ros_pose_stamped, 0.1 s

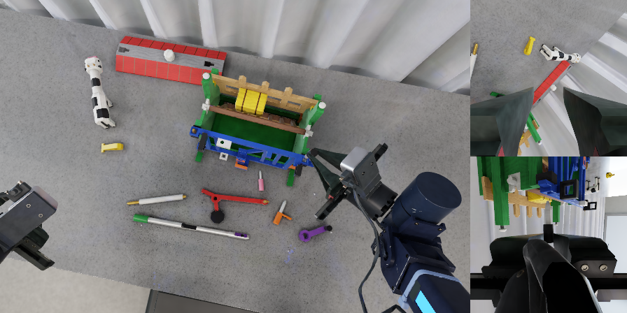R 454 -140 221, 54 80 -28, -83 56 1, 13. L 290 315 258, 64 13 -75, 51 66 55, 33. Camera 311 -16 768, 21 3 -98, 18 -98 1
right_pose: {position: {x: 0.4543, y: -0.1396, z: 0.2214}, orientation: {x: -0.373, y: 0.707, z: 0.284, w: 0.530}}
right_gripper: {position: 0.0134}
left_pose: {position: {x: 0.2899, y: 0.3152, z: 0.2576}, orientation: {x: 0.363, y: 0.863, z: 0.198, w: 0.289}}
left_gripper: {position: 0.0334}

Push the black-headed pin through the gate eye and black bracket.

right_pose: {position: {x: 0.4531, y: -0.1394, z: 0.2179}, orientation: {x: -0.394, y: 0.728, z: 0.269, w: 0.492}}
right_gripper: {position: 0.0000}
left_pose: {position: {x: 0.2896, y: 0.3153, z: 0.2578}, orientation: {x: 0.363, y: 0.864, z: 0.198, w: 0.289}}
left_gripper: {position: 0.0337}
